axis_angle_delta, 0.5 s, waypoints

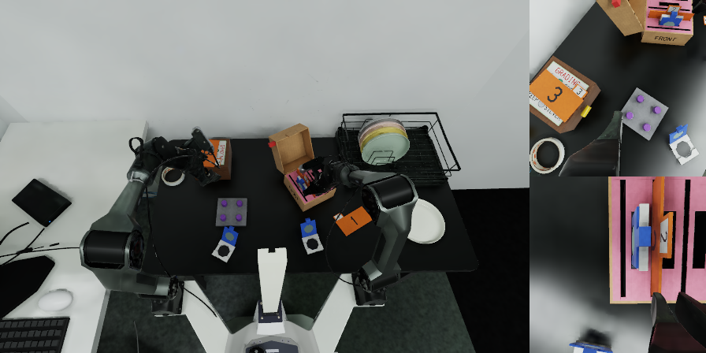R 343 -191 111, 25 12 -96, 43 -90 -1, 12. L 332 164 308, 29 -46 -84, -86 -51 -2, 79. Camera -167 10 1078, 51 -2 -86, -5 -100 -1

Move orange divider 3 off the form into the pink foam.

right position: 0.0 0.0 0.0; rotation: -0.43 -0.80 -0.41 0.2; gripper: 1.1
left position: 12.9 8.3 -2.4; rotation: 0.18 0.30 0.94 30.3; gripper: 8.1
